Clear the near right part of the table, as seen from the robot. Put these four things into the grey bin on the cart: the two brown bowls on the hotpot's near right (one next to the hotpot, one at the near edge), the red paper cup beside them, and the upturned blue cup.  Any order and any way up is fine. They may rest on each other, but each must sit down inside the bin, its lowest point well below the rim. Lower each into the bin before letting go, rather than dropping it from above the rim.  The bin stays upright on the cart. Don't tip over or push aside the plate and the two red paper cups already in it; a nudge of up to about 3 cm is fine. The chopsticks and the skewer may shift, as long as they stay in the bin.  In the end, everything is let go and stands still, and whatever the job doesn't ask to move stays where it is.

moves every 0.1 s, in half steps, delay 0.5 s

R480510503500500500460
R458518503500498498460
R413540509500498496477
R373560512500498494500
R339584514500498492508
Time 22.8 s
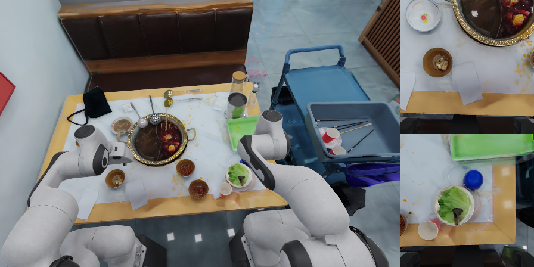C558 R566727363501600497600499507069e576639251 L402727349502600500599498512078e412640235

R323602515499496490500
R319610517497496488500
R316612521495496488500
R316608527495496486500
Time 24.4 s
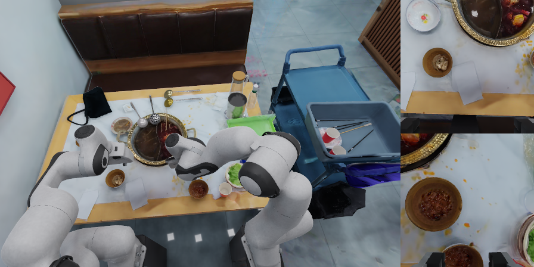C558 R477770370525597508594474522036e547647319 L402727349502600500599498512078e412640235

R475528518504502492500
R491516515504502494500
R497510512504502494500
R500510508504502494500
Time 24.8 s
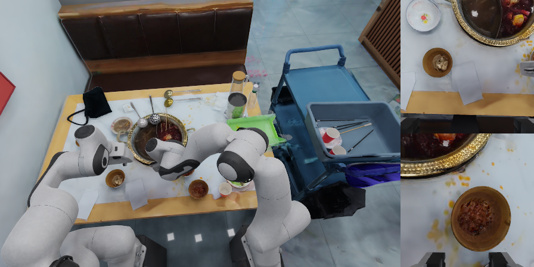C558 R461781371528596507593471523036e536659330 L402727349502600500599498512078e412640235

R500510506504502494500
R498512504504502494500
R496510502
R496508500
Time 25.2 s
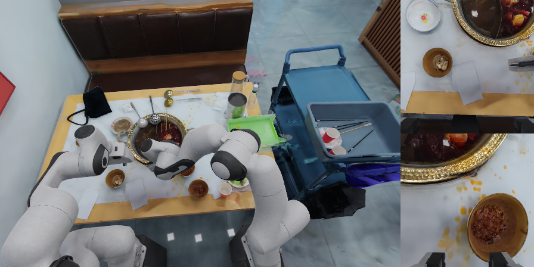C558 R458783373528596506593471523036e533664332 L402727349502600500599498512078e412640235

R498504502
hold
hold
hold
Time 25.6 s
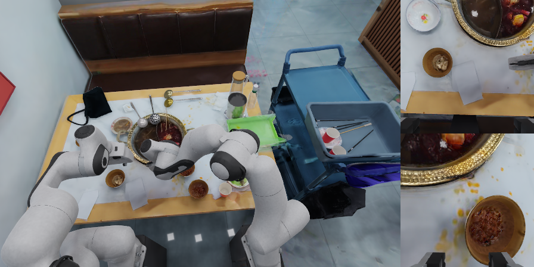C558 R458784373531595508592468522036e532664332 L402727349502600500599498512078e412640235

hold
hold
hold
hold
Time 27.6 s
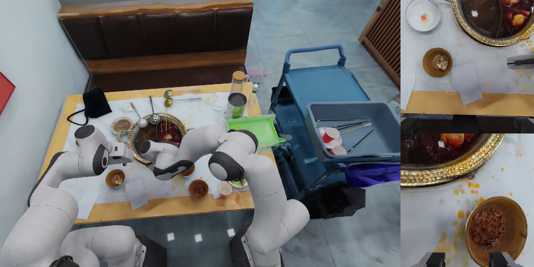C558 R459787374533594509591466522036e531667334 L402727349502600500599498512078e412640235

R492518501
R490508503502502506500
R490508503
R490508503
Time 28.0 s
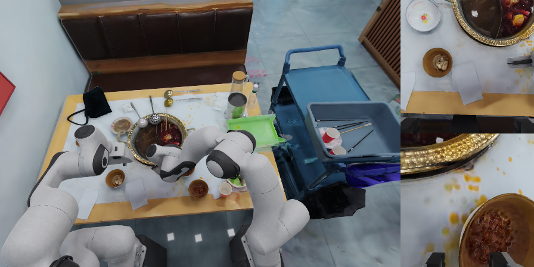C558 R464800375533594508591466523036e530671336 L402727349502600500599498512078e412640235

R494508502
R496508502
R498508500
R498508498
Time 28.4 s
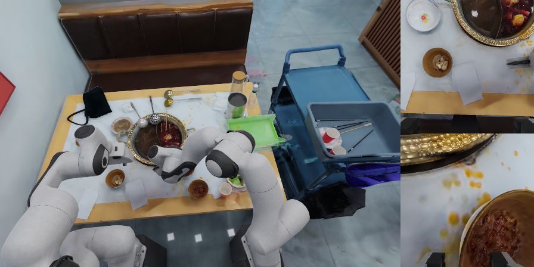C558 R464801375532594507592467523036e529672337 L402727349502600500599498512078e412640235

R498506498
hold
hold
hold
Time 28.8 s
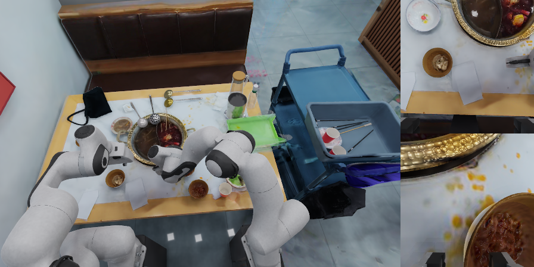C558 R463801375531595508592468522036e529672337 L402727349502600500599498512078e412640235

hold
R498498502500500500463
R498498502500500500463
R500498502500500500479
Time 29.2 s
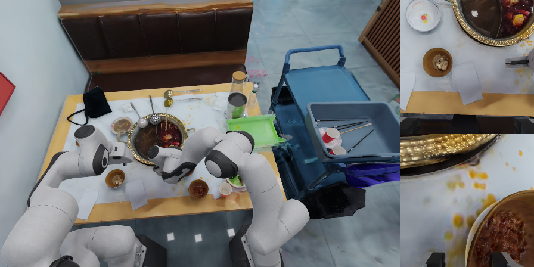C558 R463802375531595508592468522036e529673337 L402727349502600500599498512078e412640235

R500500500500500500494
R502500498498500500494
R502502498498500500494
R502482498
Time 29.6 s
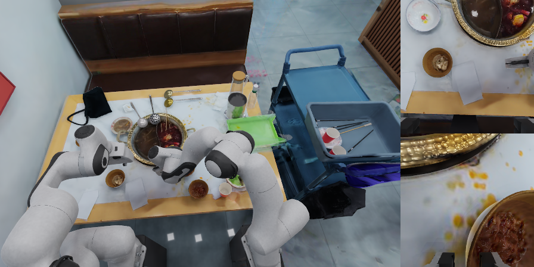C558 R463802375531595508592468522006e529673337 L402727349502600500599498512078e412640235

R502464498
R502426498
R502388498
R506350494
R512322493
R519336489
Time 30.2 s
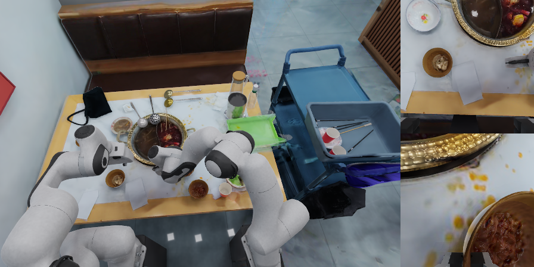C558 R463802375531595508592468522006e529672337 L402727349502600500599498512078e412640235

R527360486496496496494
R531412482496496496494
R533452480494496496494
R531478480492496496494
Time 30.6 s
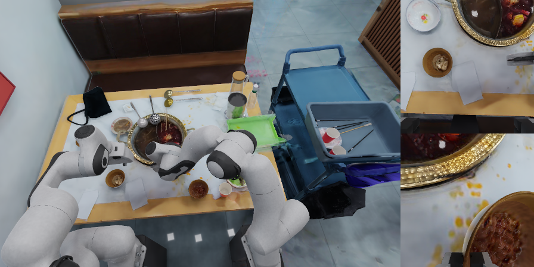C558 R460788377530595508593469520005e531666334 L402727349502600500599498512078e412640235

R529488482492498498494
R527486484492498498494
R523482485494498498494
R519480487
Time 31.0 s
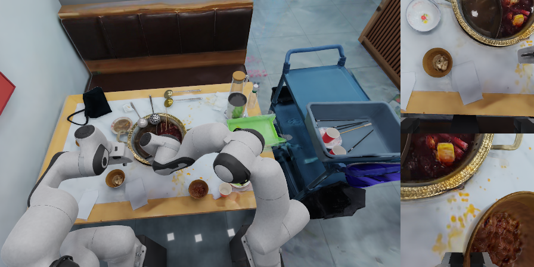C558 R460772378530595510593469520005e535659329 L402727349502600500599498512078e412640235

R515480491
R508484493
R504492494
R502498498
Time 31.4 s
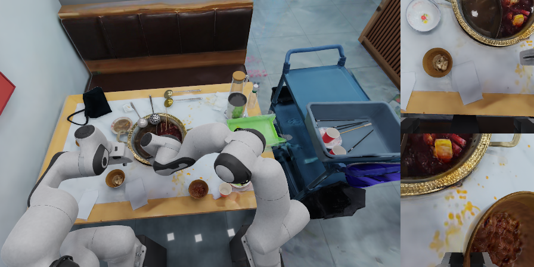C558 R462773376531595508592468521005e536657328 L402727349502600500599498512078e412640235

hold
R498506502
R498506504
R496504504
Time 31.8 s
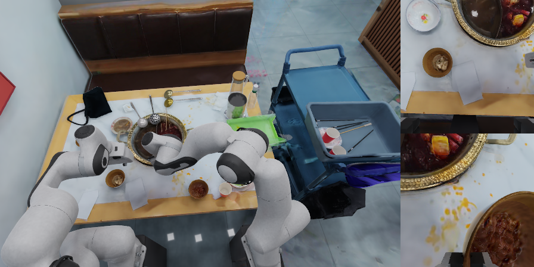C558 R463770375531595508592468522005e537656327 L402727349502600500599498512078e412640235

R496504504
R496504504
R496504504
R496504504
R496504504
R496504504
R496504504
R496504504
R496504504
R496504504
R518496507
R539488510500498502494
R585472517500496502494
R629456518500492502494
R671436519502490502494
R699420514504490500494
R712412507506488500494
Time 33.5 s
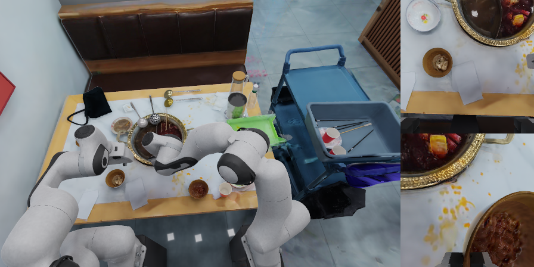C558 R465770376532595507592468521005e539654327 L402727349502600500599498512078e412640235

R714412501506486500494
R711416497506486500494
R707420497506486500494
R705424497506484500494
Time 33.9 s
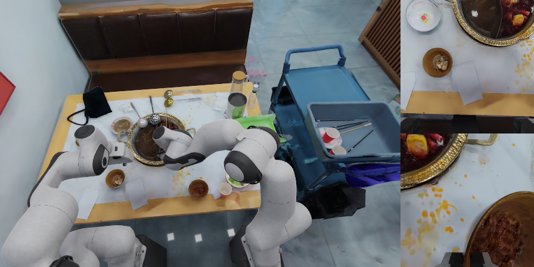C558 R486765384531595506591469526005e549647321 L402727349502600500599498512078e412640235

R700428498506484502494
R698430498506484502494
R694430498506484502494
R691432498506484502494
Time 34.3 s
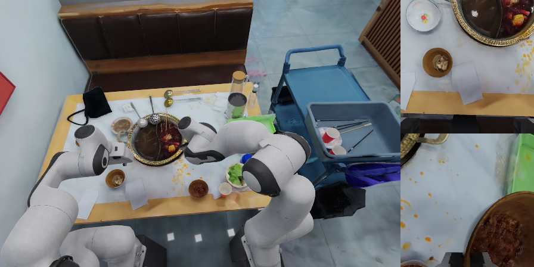C558 R512755388531595508590468530005e559639309 L402727349502600500599498512078e412640235

R689436498506482502494
R686440500504482502494
R684446499504482500494
R682452501504482500494
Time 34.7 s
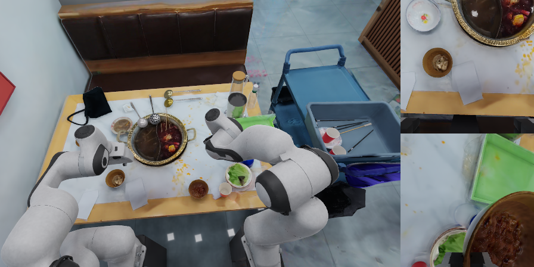C558 R542745393530595510587468537005e567634296 L402727349502600500599498512078e412640235

R680456503506480500494
R680460507506480500494
R682460513504480498494
R681464519504480498494
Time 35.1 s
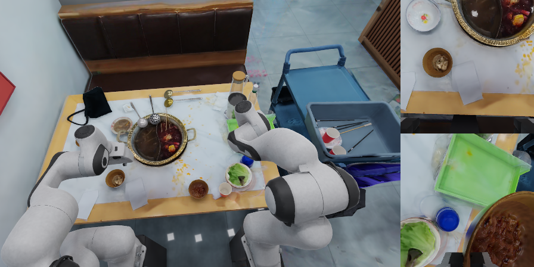C558 R572735397528595512585469544005e572633287 L402727349502600500599498512078e412640235

R681470525504482498494
R680484533502482500494
R684494539500482500494
R688504546500482498494
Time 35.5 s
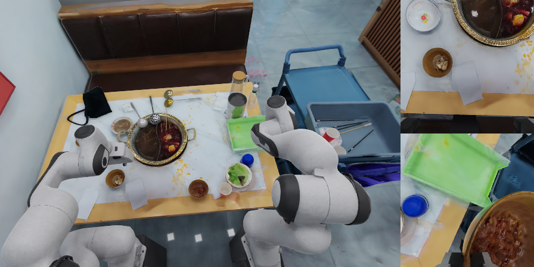C558 R602730399526595516581469551005e576633285 L402727349502600500599498512078e412640235

R691508548500484496494
R693512550500484496494
R695516548500484496494
R697518548500486496494
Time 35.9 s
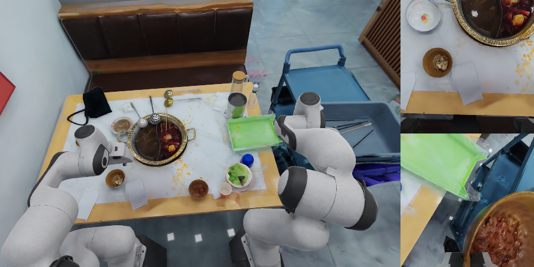C558 R631724401524595519576469557005e580633289 L402727349502600500599498512078e412640235

R699522546498486494494
R700526544498488496494
R700530544496488498494
R698534544498488500494
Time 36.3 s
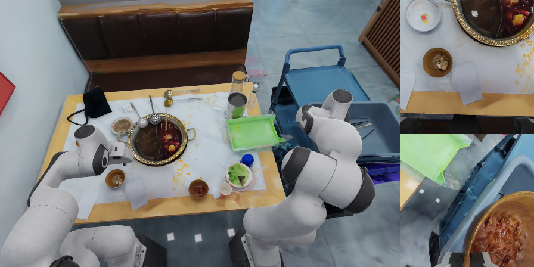C558 R659724405521595522572470563005e586637303 L402727349502600500599498512078e412640235

R698536546498488500494
R682536543500490500494
R666532542500492500494
R630524538500494500494
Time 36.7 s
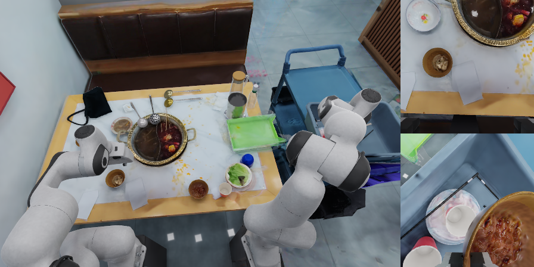C558 R689727409522595524567468567005e597646319 L402727349502600500599498512078e412640235

R602514534
R564504528
R535494522
R517490515
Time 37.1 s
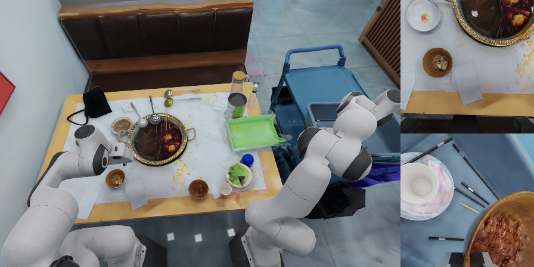C558 R716733412521595523563469571005e611660330 L402727349502600500599498512078e412640235

R507486508
R506486502
R506488498
R506492496
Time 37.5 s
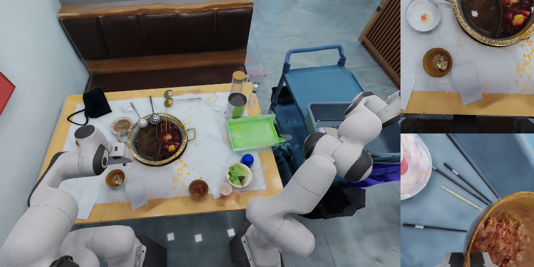C558 R728736416521595522562469572005e621673334 L402727349502600500599498512078e412640235

R506496496
hold
hold
R498502504
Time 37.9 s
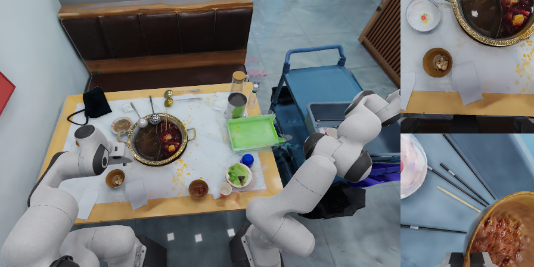C558 R728735417521595523562469572005e622674335 L402727349502600500599498512078e412640235

R498502504
hold
hold
hold
